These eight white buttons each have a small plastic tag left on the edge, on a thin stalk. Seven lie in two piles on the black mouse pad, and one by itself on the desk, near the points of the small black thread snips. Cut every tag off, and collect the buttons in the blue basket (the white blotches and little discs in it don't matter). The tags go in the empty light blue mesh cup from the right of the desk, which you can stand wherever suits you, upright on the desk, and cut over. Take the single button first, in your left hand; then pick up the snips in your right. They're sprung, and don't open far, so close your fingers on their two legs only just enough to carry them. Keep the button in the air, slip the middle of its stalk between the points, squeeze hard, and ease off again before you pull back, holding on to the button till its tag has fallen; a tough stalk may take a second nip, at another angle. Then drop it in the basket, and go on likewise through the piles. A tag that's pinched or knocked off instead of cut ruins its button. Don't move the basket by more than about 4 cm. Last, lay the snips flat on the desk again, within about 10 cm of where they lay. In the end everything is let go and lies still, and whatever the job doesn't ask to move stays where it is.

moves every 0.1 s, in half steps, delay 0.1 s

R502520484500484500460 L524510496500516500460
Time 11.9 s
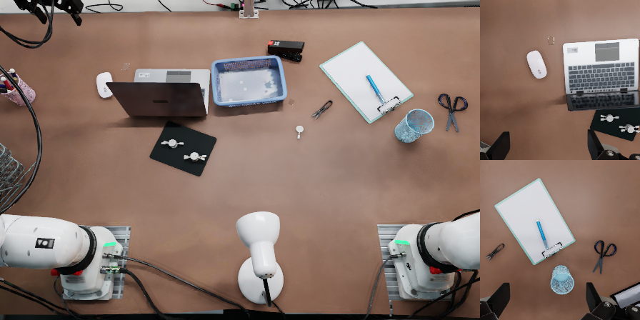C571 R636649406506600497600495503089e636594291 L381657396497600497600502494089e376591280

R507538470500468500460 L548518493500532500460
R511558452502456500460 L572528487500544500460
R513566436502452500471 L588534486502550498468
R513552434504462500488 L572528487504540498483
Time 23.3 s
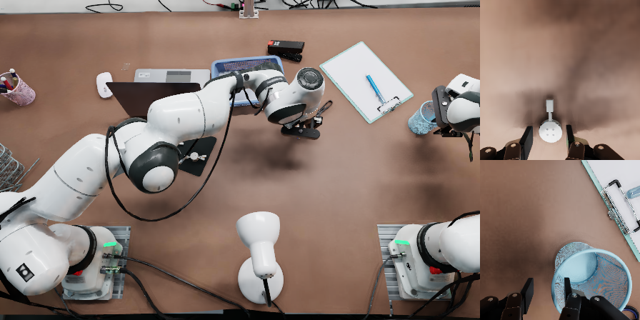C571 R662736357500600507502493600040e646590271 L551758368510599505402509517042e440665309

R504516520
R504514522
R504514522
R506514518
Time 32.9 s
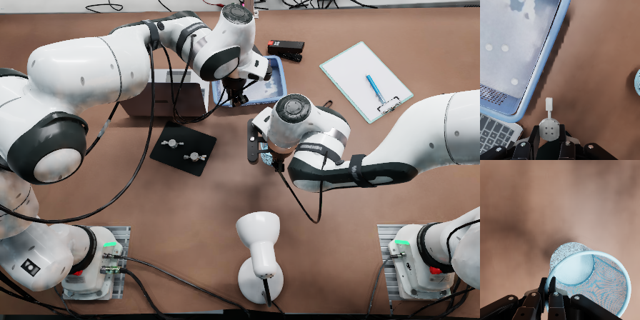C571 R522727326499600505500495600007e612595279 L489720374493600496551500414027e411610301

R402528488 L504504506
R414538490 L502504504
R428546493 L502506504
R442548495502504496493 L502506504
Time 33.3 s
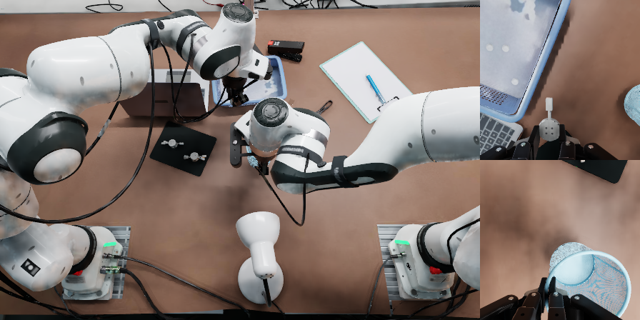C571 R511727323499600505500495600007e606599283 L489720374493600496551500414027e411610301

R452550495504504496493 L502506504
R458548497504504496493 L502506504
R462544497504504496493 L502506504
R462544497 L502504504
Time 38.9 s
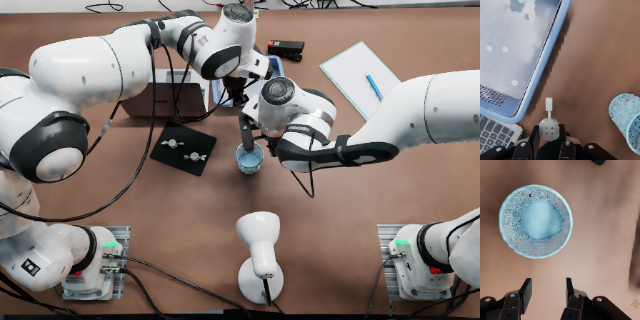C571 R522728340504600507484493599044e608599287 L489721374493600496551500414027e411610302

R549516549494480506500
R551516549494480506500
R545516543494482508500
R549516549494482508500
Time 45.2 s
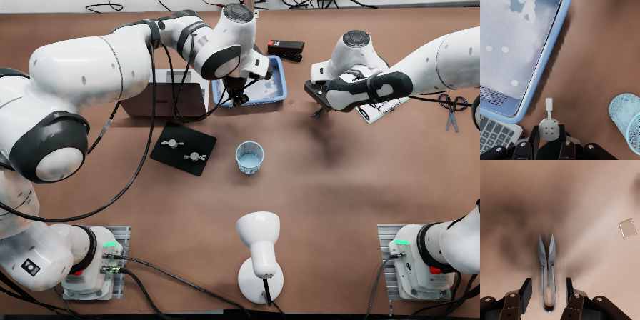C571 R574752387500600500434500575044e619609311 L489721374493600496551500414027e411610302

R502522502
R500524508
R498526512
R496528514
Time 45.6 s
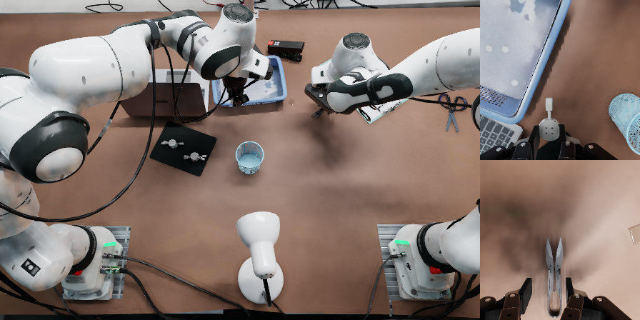C571 R575754385501600499433501574044e619609311 L489721374493600496551500414027e411610302

R496530514
R496530514
R498530516
R498526516
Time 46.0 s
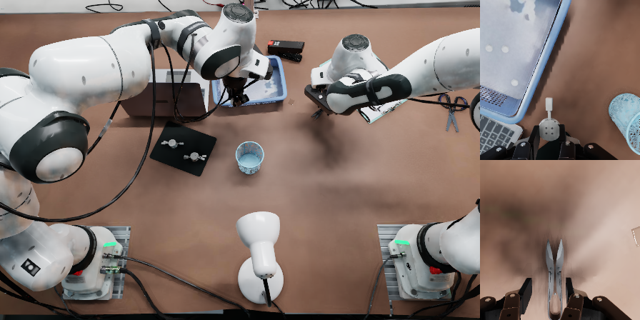C571 R575755385501600499432501574044e619610312 L489721374493600496551500414027e411610302

R498522518
R498520518
R498518518
R500518516
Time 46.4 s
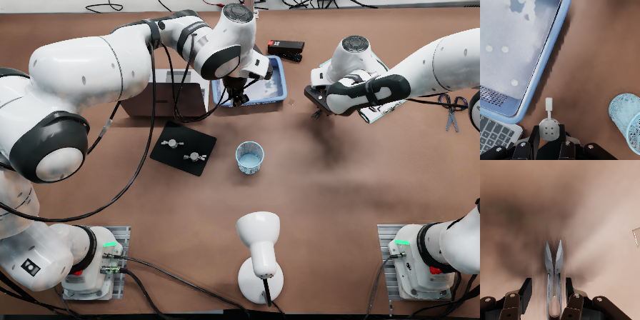C571 R574756385500600499433501574044e619610313 L489721374493600496551500414027e411610302

R502514514
R500508512
R500502510
R498502508
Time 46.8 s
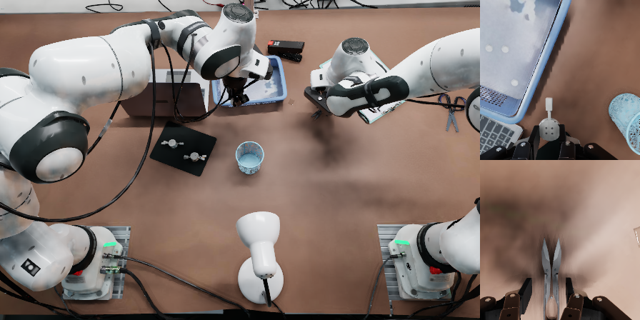C571 R575758386500600501432500573044e619611314 L489721374493600496551500414027e411610302

R500502504
hold
hold
hold
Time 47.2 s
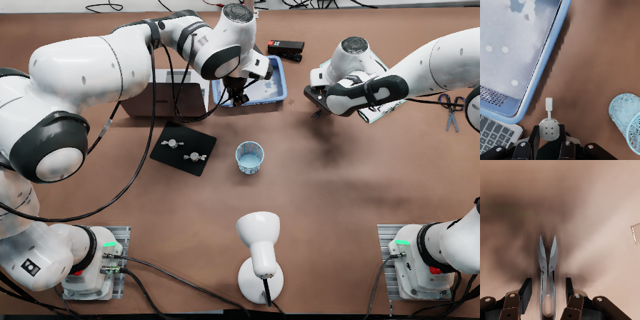C571 R575758388500600501431499573044e619612314 L489721374493600496551500414027e411610302

hold
hold
hold
R500502496
R500502496
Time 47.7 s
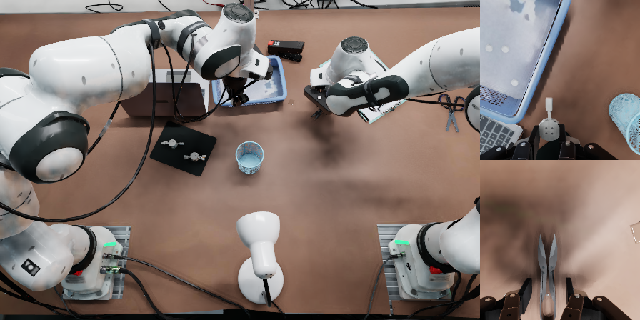C571 R575758388500600501432499573044e619612314 L489721374493600496551500414027e411610302

R500502496
R500502496500500500473
R500502496500500500473
R498500496500500500475
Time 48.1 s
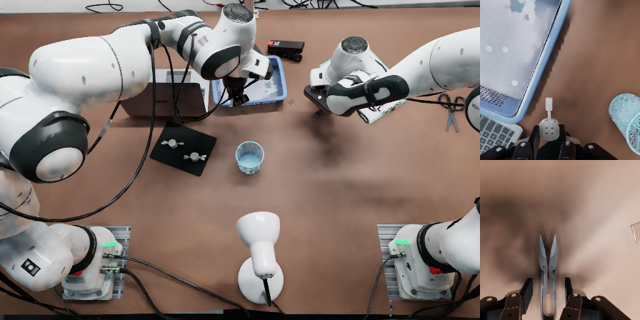C571 R575757388500600501432499573033e619612314 L489721374493600496551500414027e411610302

R500500494500500500492
R500494492
R500494492
R498494492
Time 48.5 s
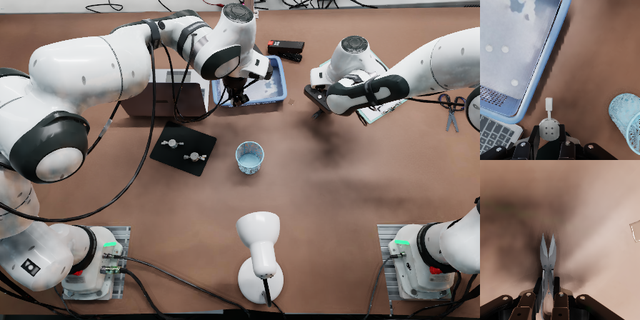C571 R575757388501600501432500573017e619612314 L489721374493600496551500414027e411610302

R498494492
R498494492
R498494492
R498494492
R498494492
R498494492
R500494494
R502494494
R504494496
R504494496
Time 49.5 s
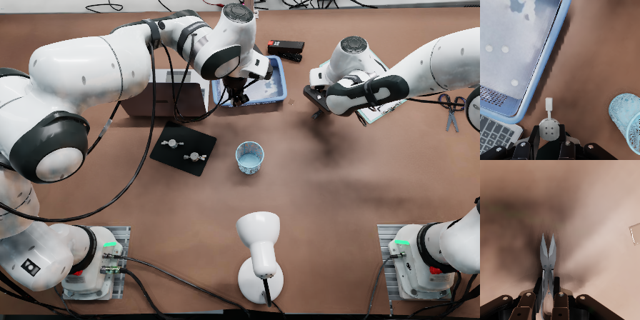C571 R574757387500600501432500573017e619611314 L489721374493600496551500414027e411610302

R504494496
R504494496
R504494498
R502494502
R500494504
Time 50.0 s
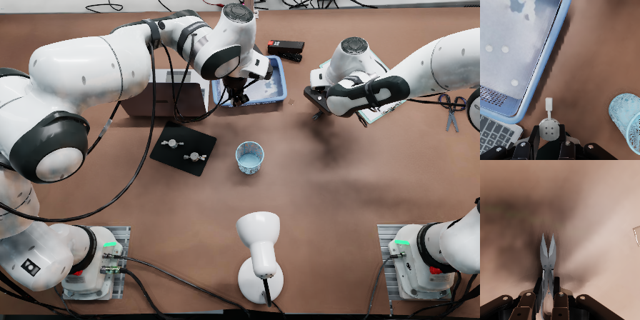C571 R575757386501600500432500573017e619611313 L489721374493600496551500414027e411610302

R500496506
R500498506
R500498504
R498500504
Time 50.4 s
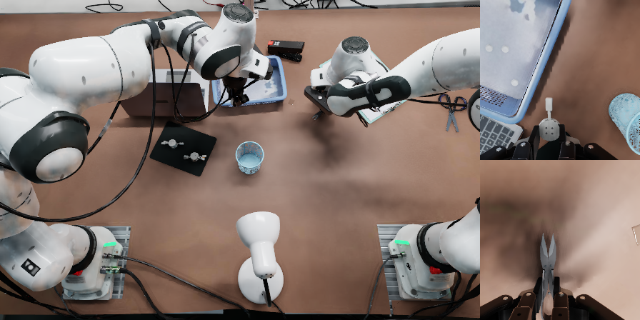C571 R575756387501600501432500573017e619610313 L489721374493600496551500414027e411610302

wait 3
R498486500
R498470500
R492454492492506502500
R488442482482512504500
R479436468470522505500
R469434465462526507500
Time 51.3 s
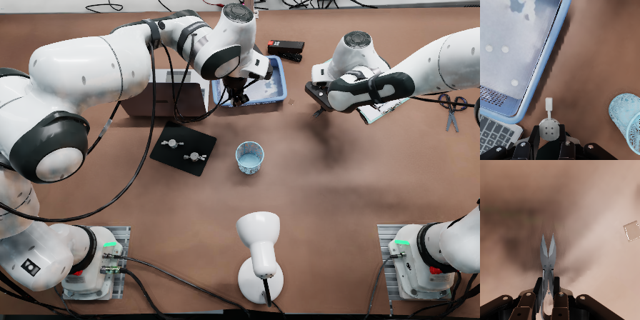C571 R574751385500600498435502576017e620608311 L489721374493600496551500414027e411610302

R461436467456530509500
R455440469454532509500
R451444471454532509500
R449446471454534511500
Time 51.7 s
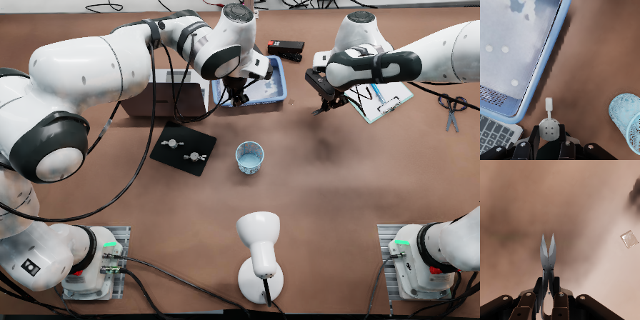C571 R572741379496598478448516584017e622607309 L489721374493600496551500414027e411610302

R445450469454534511500
R441456469454534511500
R439460467452534511500
R435464465452534513500
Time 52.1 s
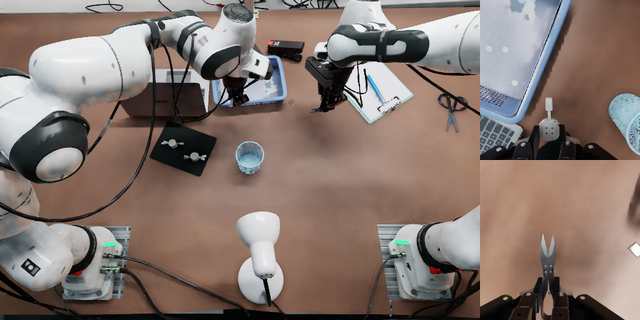C571 R567732373488591460462533587017e624607310 L489721374493600496551500414027e411610302

R433466465452536513500
R431468463452536513500
R431470461452534513500
R429472459452534513500
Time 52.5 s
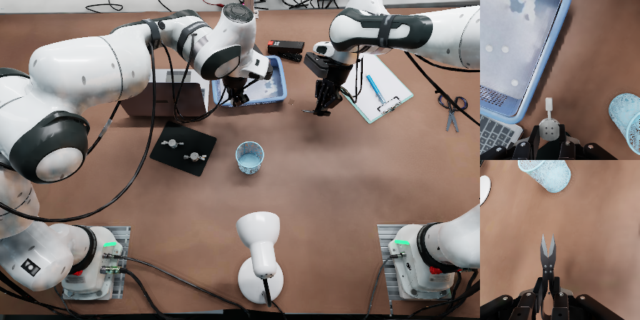C571 R560726365476580445476550583017e624609313 L489721374493600496551500414027e411610302

R429476457452534513500
R429480457452534513500
R429484455452534513500
R431488453452536513500
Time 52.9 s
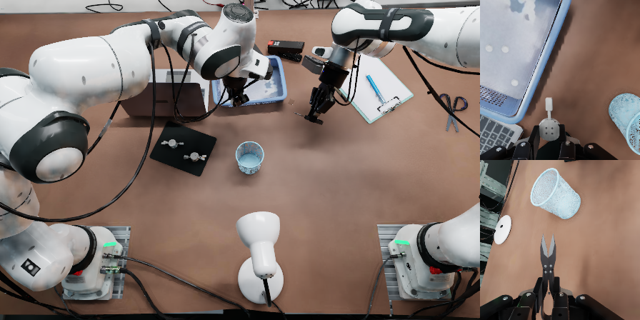C571 R552723358462566435488567574017e625612316 L489721374493600496551500414027e411610302

R433490449452536513500
R435490445452536513500
R437488443452536513500
R437488445452536513500
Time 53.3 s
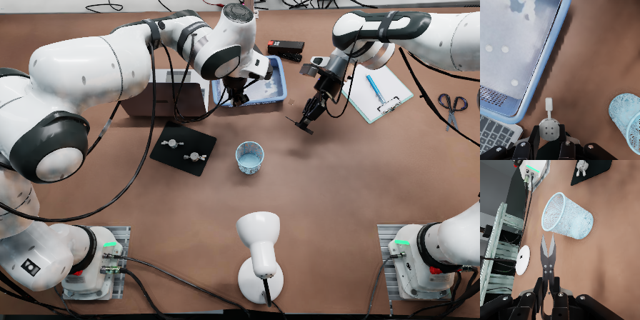C571 R544722350448549430498581558017e626614318 L489721374493600496551500414027e411610302

R437488447452536513500
R437488449452536513500
R437490451454536511500
R437492453454538511500
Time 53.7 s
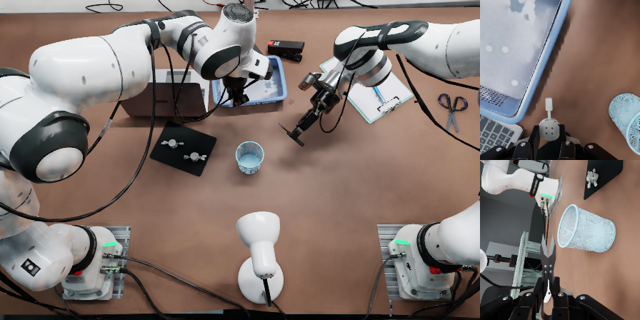C571 R536721341434530431502592538017e627615320 L489721374493600496551500414027e411610302

R437492453456538511500 L496500476
R437492455456538509500 L495498450
R441492461458536509500 L491496420
R443492467462532509500 L486490396
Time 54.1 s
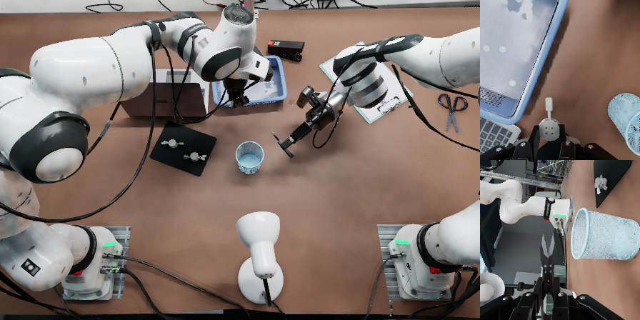C571 R528720332422513439503599516017e628616320 L490722373493600495550499414027e411610301

R452494477468528507500 L480482398
R452494483480520506500 L474476394
R450494485488514506500 L472476391500494500490
R452494489494508506500 L472478403500492500490
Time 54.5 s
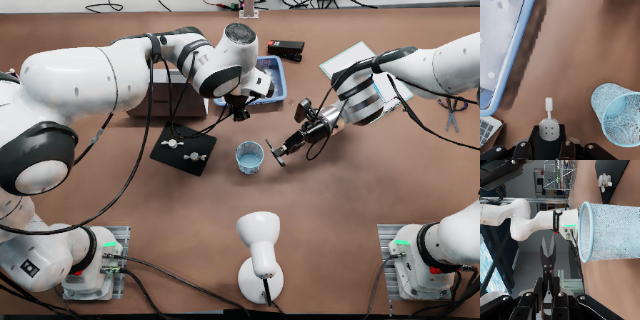C571 R522720326415504447503600502017e627617321 L490722360493600496549500413027e409605296

R442494487498506506500 L480482408500492498490
R434496483498506504500 L486484414500492498490
R428500479498506504500 L493486422500492498490
R428502475500506504500 L497486432498494498490
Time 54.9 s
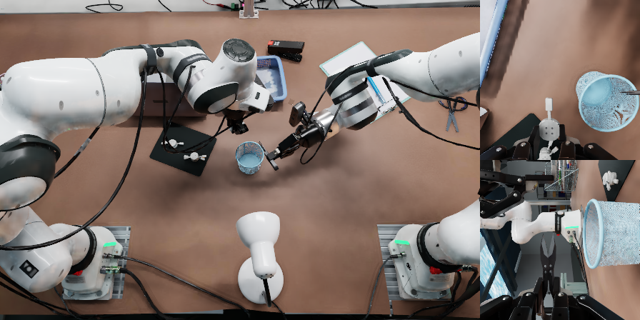C571 R516719323415503448503600500017e626617321 L488721349492600496549501413027e406601290

R440502481500506504500 L499486446498494498490
R456502493500506506500 L501486452498492498490
R470502505500506506500 L503488454498492496490
R478502512500506508500 L503488456498492496490
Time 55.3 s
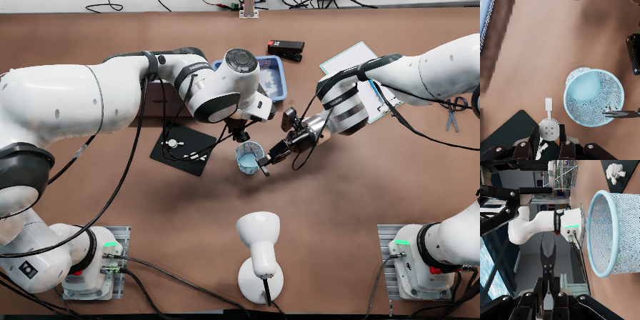C571 R510719318415503447504600500017e623617320 L490721344492600497549501413027e406600288

R480502516500506508500 L501488460498492498490
R480502516500506508500 L499486462498492498490
R480502516500506508500 L499486464498492498490
R482500514502506506500 L499484462498494498490
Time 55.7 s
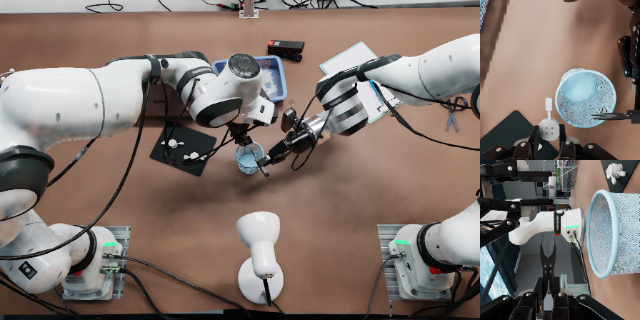C571 R510719319415503448504600499017e623617321 L491721341492600497549501413027e406600287

R484500510502504506500 L499486460498494498490
R488500506 L499486462498494498490
R492498500 L495486468498492498490
R496498498 L492486474498492498490
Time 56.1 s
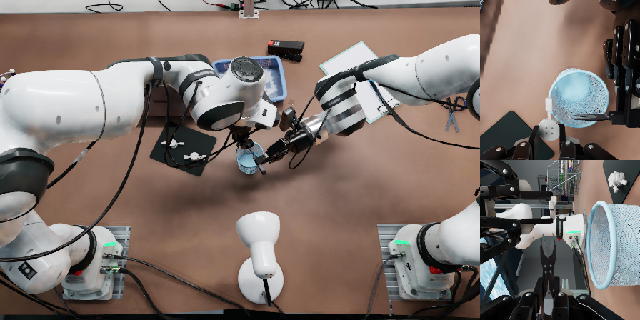C571 R508720320413501450501600500017e622619322 L492721339492600497549501413027e407600287

R500496498 L490486478498492498490
R502496498 L490486478498492498490
L490486478498492498490
R504498498 L490486480498494498490
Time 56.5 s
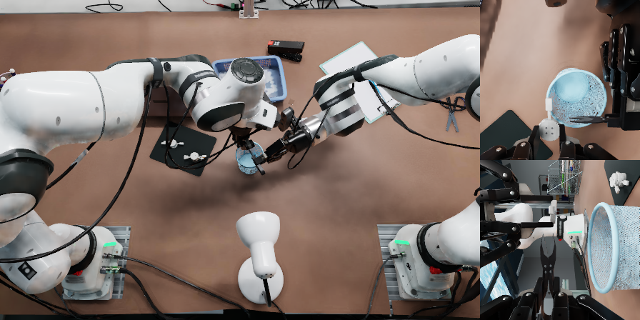C571 R507720320414500450500600500017e622619322 L492721338492600496550501413027e406599286

R504498498 L492488486
R504498498 L496494492
R504498498
R504498498 L502504500
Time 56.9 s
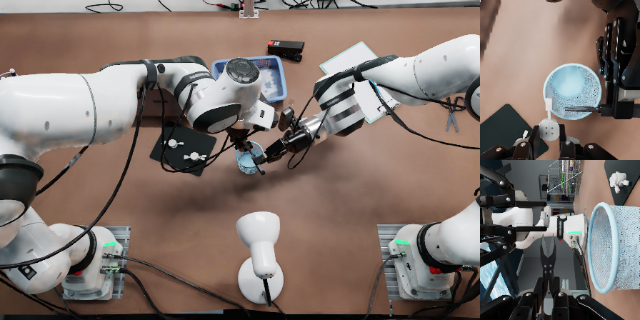C571 R507720320414500450500600500017e622619322 L491719336493600496552500415027e404598284

R504498498 L504504502
R504498498 L504504502
R504498498 L506504502
R504498498 L504504502
L504504502
L504504502
R504500498 L504504502
R504500498 L504504502
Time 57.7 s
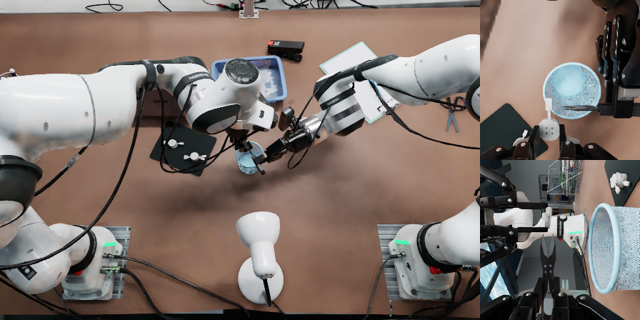C571 R507719320414501450500600500017e622619322 L491719335493600496552500415027e404598284

L504504502
L504504502
L504502502
L504502502
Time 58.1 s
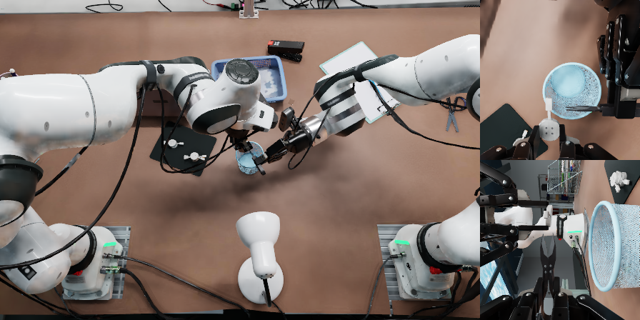C571 R507719320414501450501600500017e622619322 L491719335493600496552500415027e404598284

L504500502
L504498502
L504498502
hold
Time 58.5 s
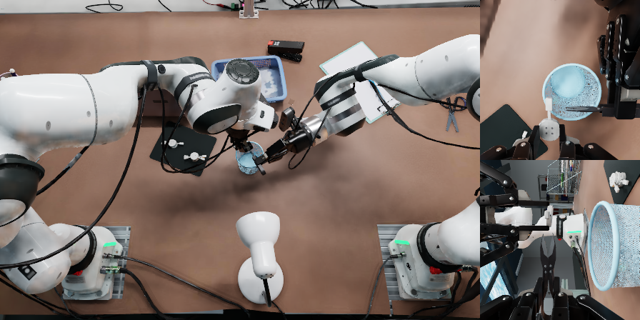C571 R508719320414501450501600501017e622619322 L491720336493600495552500415027e405598284

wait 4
L500500500
L504500498
L508502496
L510502496
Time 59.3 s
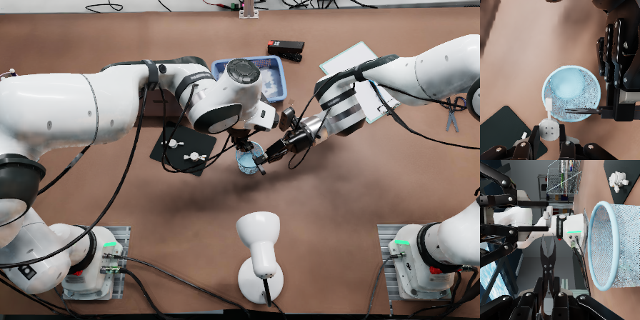C571 R508719320414501450501600501017e622619322 L492720336494600496552500415027e405598285

L510502492
L508502492
L504500494
L500500496
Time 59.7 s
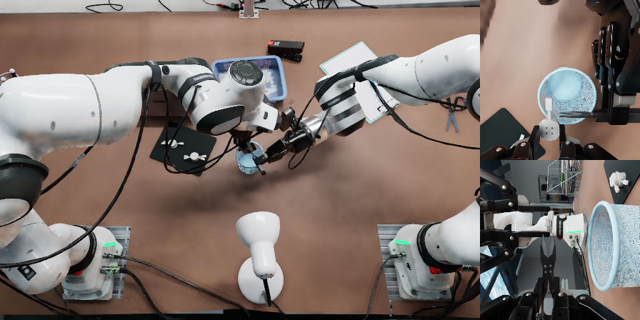C571 R508719320414501450501600500017e622619322 L494720335494600495551499414027e406599285

hold
hold
hold
L500498496
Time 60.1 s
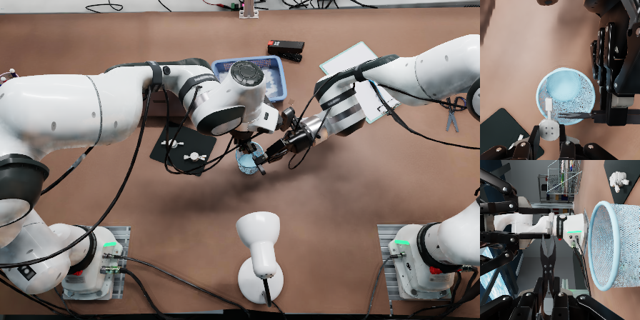C571 R508719320414501450501600500017e622619322 L494720334494600495552499414027e406599285

L502498492
L502498490
L504498490
L504498490
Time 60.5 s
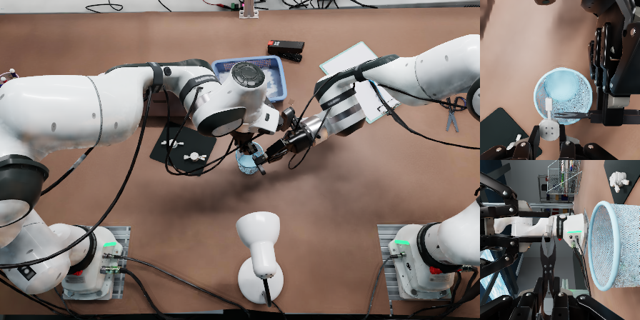C571 R508719320414501450501600500017e622619322 L495720333494600495552499415027e406599285

L504498490
L504498490
L504498490
L502498494
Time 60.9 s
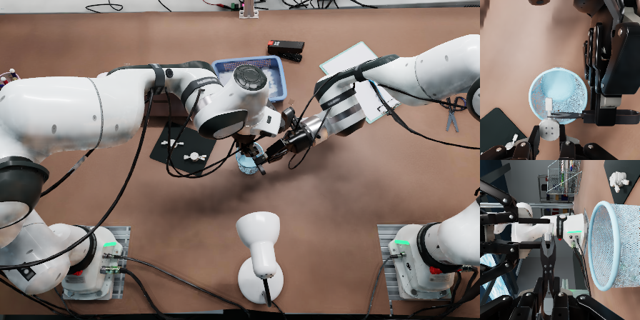C571 R508719320414501450501600500017e622619322 L496720332494600495552499415027e406599284

L500498496
hold
hold
L496498502
L496498502
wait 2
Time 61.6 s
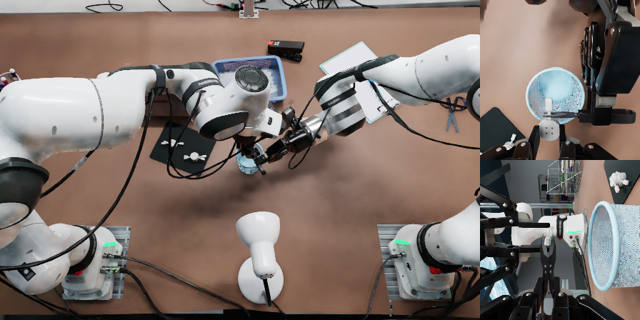C571 R508719320414501450501600500017e622619322 L496720331493600495552499415027e406599284

R498500500500500500492
R498500500500500500492
R498500500500500500493
R498502500500500500495
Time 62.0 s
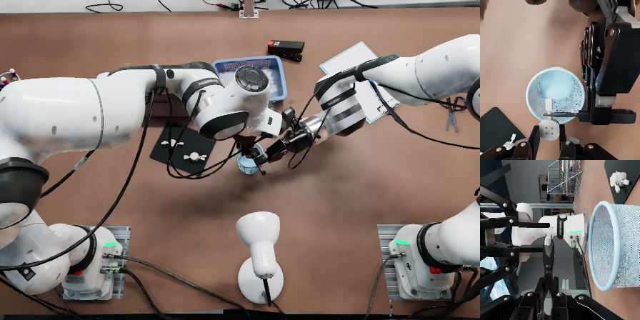C571 R508719320414501450501600500014e622619322 L496720331493600495552499415027e406599284

R500502500500500498495
R500502500500500498495
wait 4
L498500500
L502500500
L504500500
L506500500
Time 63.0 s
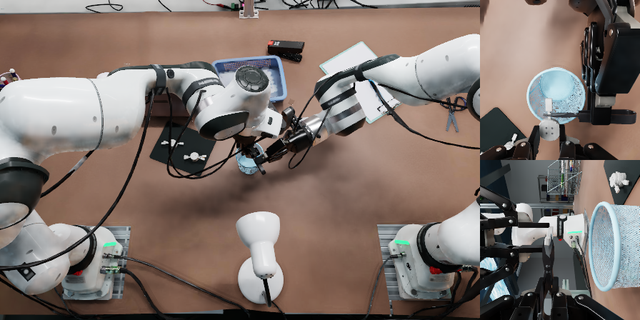C571 R508719320413501450501600500014e622619322 L496720331493600496552500414027e407599284

L506500500
L506502500
L506502500
L506502500
L506502500
L504502500
R500502498500500500514 L504502500
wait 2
R500500498500500502491
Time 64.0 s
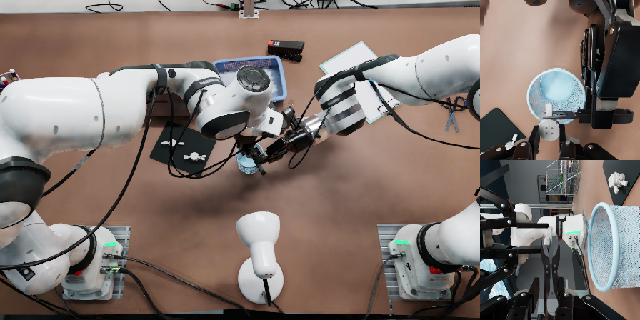C571 R507719320413501450502600500027e622619322 L496720331493600495552500415027e407599285

R500498498500500502489
R500498498500500502491
hold
hold
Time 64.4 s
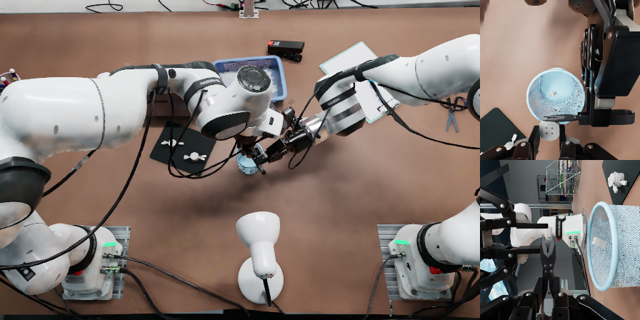C571 R508720320413502450502600500017e622619322 L496720331493600495552500414027e407599285

hold
hold
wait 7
L494500504
L488500510
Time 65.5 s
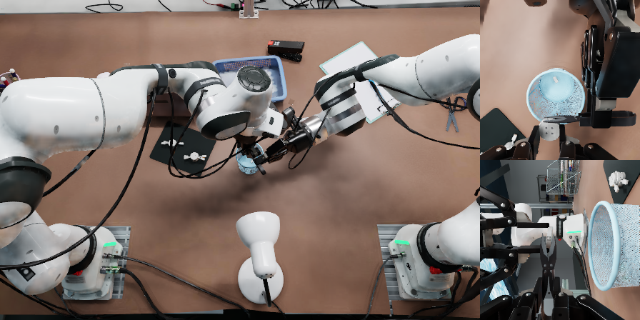C571 R508719320413501450501600500017e622619322 L497720331493600495552500415027e407599285

L476500526
L465500539
L457502559
L453506575
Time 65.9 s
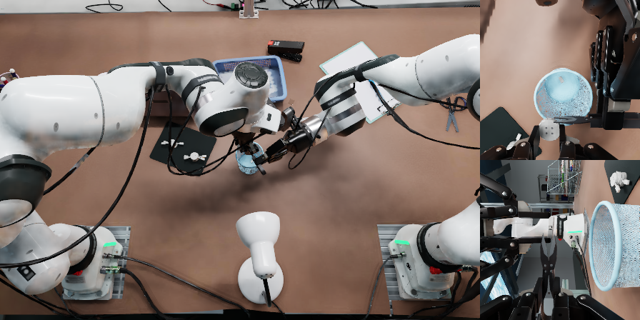C571 R508719320414501450501600500017e622619322 L494720335492600496553500415027e407599285

L459506571
L473514578500506496490
L486520582500506496490
L497522576500506496490
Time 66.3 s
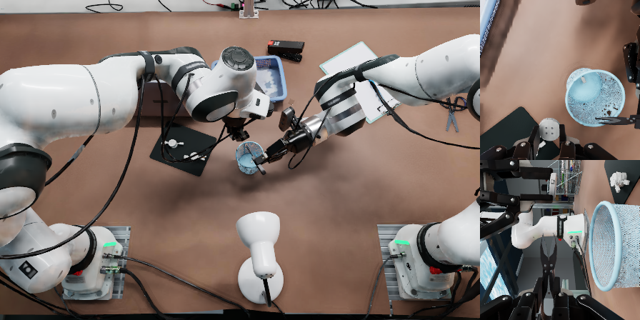C571 R507719320413501450501600500017e622619322 L488721346493600496554500416027e405600288

L500526582500506496490
L500528590502506496490
L500524584502508498490
L498524588502506498490
